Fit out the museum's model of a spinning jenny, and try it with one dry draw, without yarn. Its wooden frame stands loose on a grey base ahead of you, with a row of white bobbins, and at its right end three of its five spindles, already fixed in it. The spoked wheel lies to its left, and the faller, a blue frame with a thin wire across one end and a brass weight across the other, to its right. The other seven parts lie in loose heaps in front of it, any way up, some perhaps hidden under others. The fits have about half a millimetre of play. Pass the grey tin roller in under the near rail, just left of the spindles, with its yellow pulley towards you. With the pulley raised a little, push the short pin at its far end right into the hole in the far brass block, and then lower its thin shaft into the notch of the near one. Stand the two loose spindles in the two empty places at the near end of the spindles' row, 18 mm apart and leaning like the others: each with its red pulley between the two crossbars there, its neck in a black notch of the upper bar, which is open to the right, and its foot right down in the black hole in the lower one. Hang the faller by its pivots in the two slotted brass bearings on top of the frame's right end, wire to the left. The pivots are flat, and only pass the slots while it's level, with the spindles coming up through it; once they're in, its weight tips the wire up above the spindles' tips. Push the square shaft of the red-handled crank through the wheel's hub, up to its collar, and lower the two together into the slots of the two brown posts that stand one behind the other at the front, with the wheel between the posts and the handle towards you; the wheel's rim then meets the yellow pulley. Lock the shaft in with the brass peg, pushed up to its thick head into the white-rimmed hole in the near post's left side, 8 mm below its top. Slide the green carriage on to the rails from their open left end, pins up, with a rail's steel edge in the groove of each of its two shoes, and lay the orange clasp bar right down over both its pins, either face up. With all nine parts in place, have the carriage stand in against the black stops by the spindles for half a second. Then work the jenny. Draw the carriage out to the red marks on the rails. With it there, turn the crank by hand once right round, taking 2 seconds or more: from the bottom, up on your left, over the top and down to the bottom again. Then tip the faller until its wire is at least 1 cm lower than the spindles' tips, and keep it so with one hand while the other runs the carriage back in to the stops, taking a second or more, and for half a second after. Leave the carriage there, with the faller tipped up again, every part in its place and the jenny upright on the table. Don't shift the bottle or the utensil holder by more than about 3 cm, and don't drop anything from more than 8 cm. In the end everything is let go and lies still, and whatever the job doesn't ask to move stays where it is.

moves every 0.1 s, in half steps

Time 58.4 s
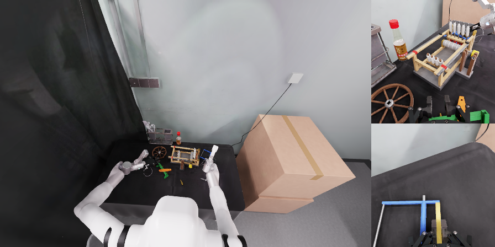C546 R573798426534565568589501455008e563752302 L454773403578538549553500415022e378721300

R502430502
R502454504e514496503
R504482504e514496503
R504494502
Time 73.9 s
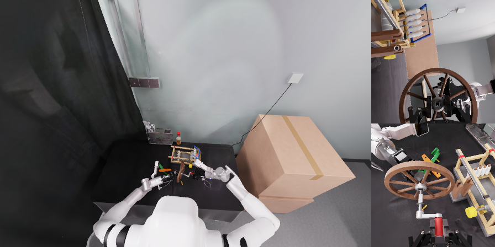C546 R519765370431565533540496591013e614724286 L499765372593493536496401491023e394750285

R488500505
R488500505
R488500505
R489498507
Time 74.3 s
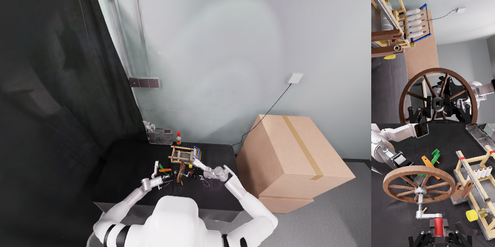C546 R517765371432565533540496591013e613725287 L499765372593493536496400491023e394750285

R490498505
R490498505
R487498507
R491498507
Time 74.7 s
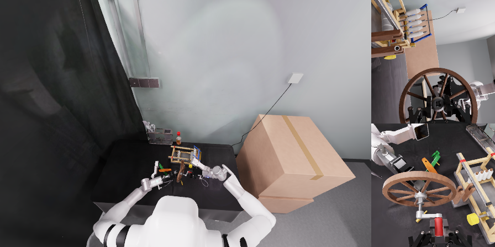C546 R515765372431565533540497591013e611726289 L499765372593493536496400491023e394750285

R490498505
R489500507
R491500507
R492498505
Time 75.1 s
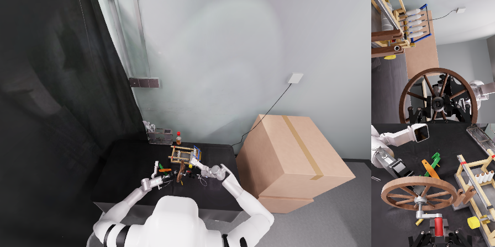C546 R513765373431565533540497591013e610727290 L499765372593493536496400491023e394750285

R492498505
R494498505
R500500500
R500500500
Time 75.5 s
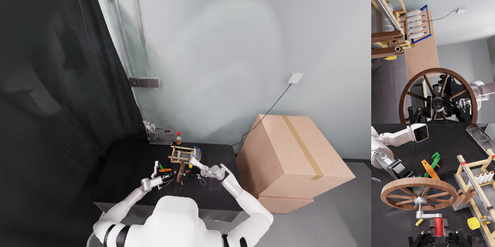C546 R513765373432565533540497591013e610727291 L499765372593493536497400491023e394750285

hold
hold
L502498498500500500514
L502498498500500500514
L502498498500500500511
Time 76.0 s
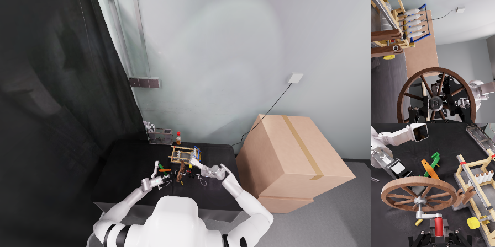C546 R513765373432565533540496591013e610727291 L500765372593493536496401491034e394750285

hold
hold
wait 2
L483502508
L467502515
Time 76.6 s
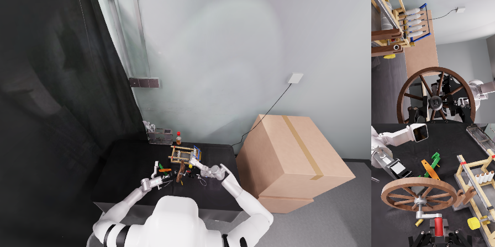C546 R513765373432565533540496591013e609728291 L498765372593493535496400491035e393749285

R499486508498518504490 L432504520506498503500
R495472516497534506490 L406500525511498507500
R490466517493550511490 L409508538531500527500
R486462521493562515490 L424510551550502544500
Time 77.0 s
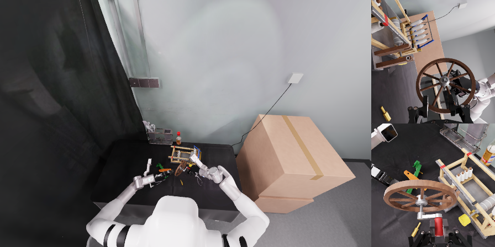C546 R513760378442563551567501575013e604736289 L483768376594500533509403476035e388744286

R484478520493564517490 L433502560556502545500
R482492520494566519490e382608479 L437504560557502547500
R482504520492568521490e370588480 L439504560557502547500
R484508524492572519490e358574485 L439500558556502545500
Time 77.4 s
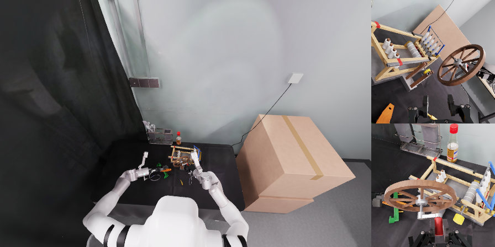C546 R512758384465560572593511535013e582755285 L471770387592519535537430439035e384737292

R480514522490572519490e348558488 L441502558557502547500
R478520518490570519490e357536495 L441504556557502547500
R477518514491552515490 L441502556557504547500
R479516510493534511490 L441502556557504547500
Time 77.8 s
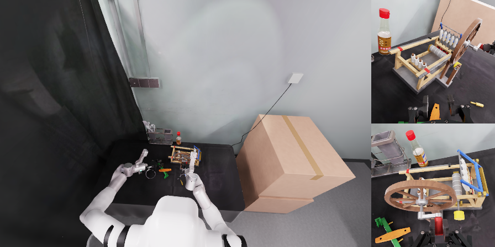C546 R510760389493561579597523490013e558762284 L460773397583534543552476418035e381732295

R490508505498516504490 L454498544545502536500
R492504501 L465498533532502525500
L480500518515502513500
L489496509
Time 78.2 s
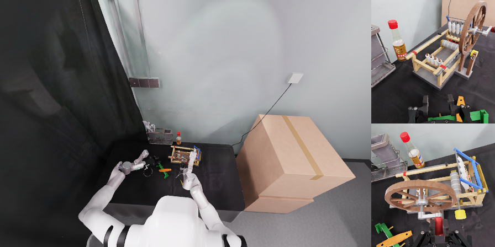C546 R509761389496562579596525486013e554762284 L454773402579538549553500415035e380730297

L496496504
L496496502
L496496502
L496496504
L498496502
hold
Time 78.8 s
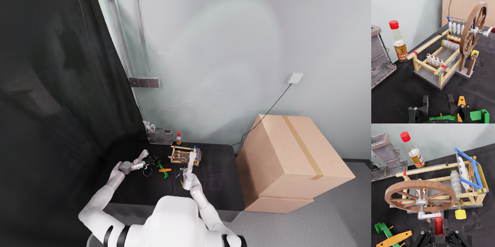C546 R509761389496562579596524486013e554762284 L454773403579538549553501415035e380729297

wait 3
R500514496498498500490
R499528494
R499550494
R500564496
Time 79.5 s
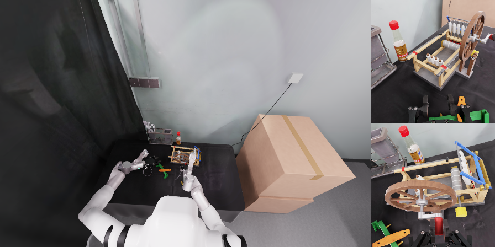C546 R508767389495562579596525487013e557763282 L454772403579538549553501415035e380729297

R502558496
R502544498
R500522500
R500508498
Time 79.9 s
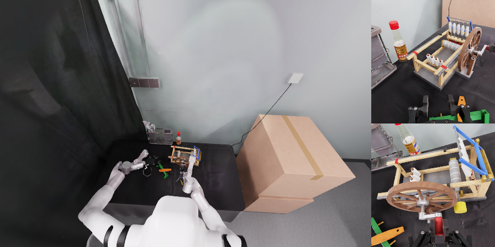C546 R508775389495562578596524487013e559763280 L454772403579538549553501415035e380729297

hold
hold
hold
R500502500500498500490
R498506500
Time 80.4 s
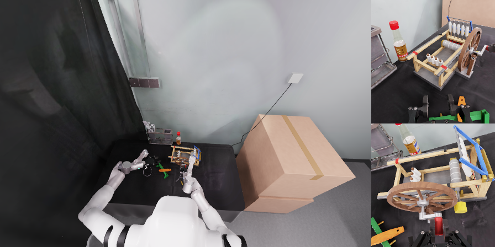C546 R508775389495562578596524487013e559763280 L454772403579538549553501415035e380729297

R498508500
R500510500
R502514500
R502516500
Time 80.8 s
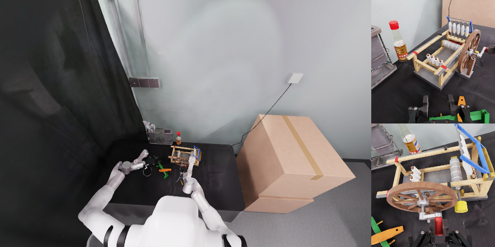C546 R508777389494562578596524488013e560763280 L454772403579538549553501415035e380729297

R500512500
R500514500
R500516500
R500512500
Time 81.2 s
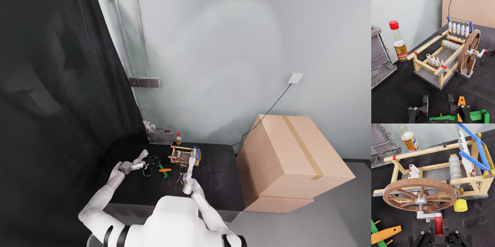C546 R508779389494562578596524488013e561763279 L454772403579538549553501415035e380729297

R500512500
R500516500
R500512500
R500510500
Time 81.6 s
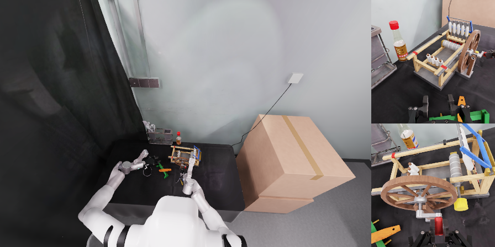C546 R508781389494562578596524488013e561763279 L454772403579538549553501415035e380729297

R500510500
R500508500
R502504500
hold
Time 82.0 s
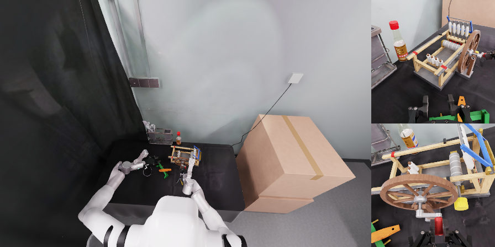C546 R508781389494562578596524488013e561763278 L454772403579538549553501415035e380729297

hold
hold
R500506500
R500510498
R500514498
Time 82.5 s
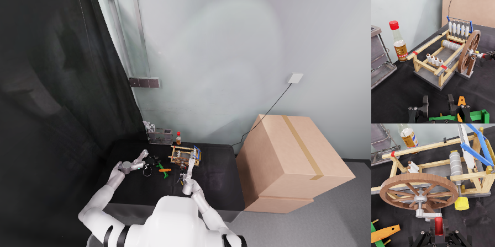C546 R508782389494562578596525488013e561764278 L454772403579538549553501415035e380729297

R502518498
R502516498
R504518498
R504522498500502498490
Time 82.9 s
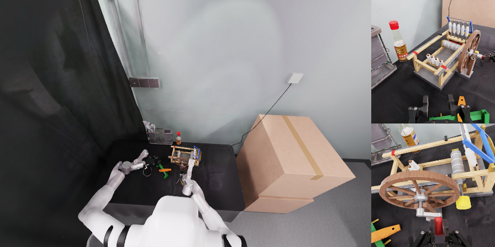C546 R507784389493561579596526488013e562764278 L454772403579538549553501415035e380729297

R506520497
R506518497
R502510500
R502506500
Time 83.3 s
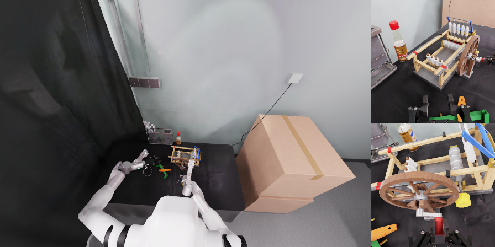C546 R507786389494561579596525488013e562764277 L454772403579538549553501415035e380729297

R502504500
R502504500
R504504500
R504502500
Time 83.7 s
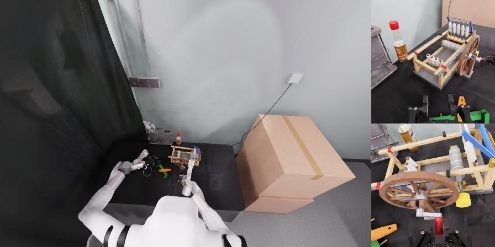C546 R507786389494561579596525488013e562764277 L454772403579538549553501415035e380729297

hold
hold
hold
R496508500
R488516501
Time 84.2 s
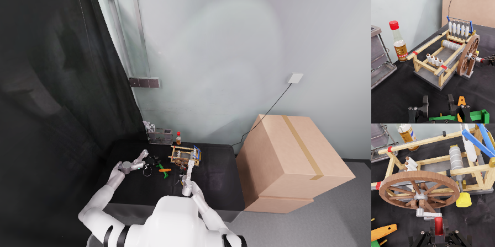C546 R507787389495561579596525487013e561764277 L454772403579538549553501415035e380729297

R484518501
R484516501
R480514504
R478514504e499496516
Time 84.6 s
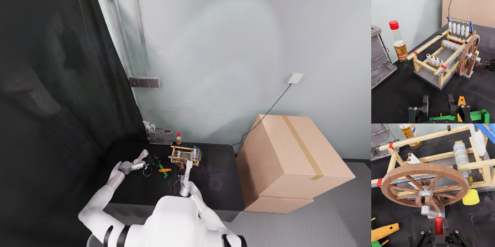C546 R503790389495561579596525487013e559764278 L454772403579538549553501415035e380729297

R478510502e502494518
R480506502
R486506501
R492504501
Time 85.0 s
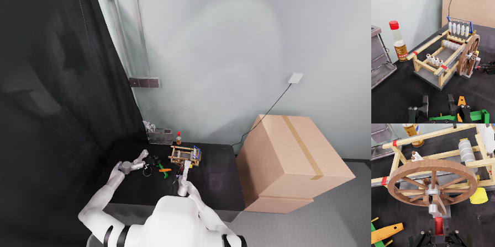C546 R501790390495561579596524487013e559763281 L454772403579538549553501415035e380729297

R496504498
R496504498
R496504498
R496504498
R496504498
R496504498
R496504498500498500514
R496504498500498500514
